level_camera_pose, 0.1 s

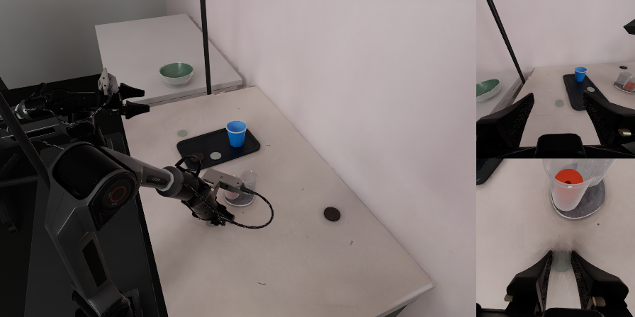R -65 688 495, 16 93 34, 90 0 -43, 35. L -310 537 840, 89 26 37, 39 1 -92, 94. Camera 702, 0 69 73, 100 0 0
R484672374516593534590500457035 L423634460589526537539501408094

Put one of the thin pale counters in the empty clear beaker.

R487657377517592536590500456022 L423634460589526537539500408094
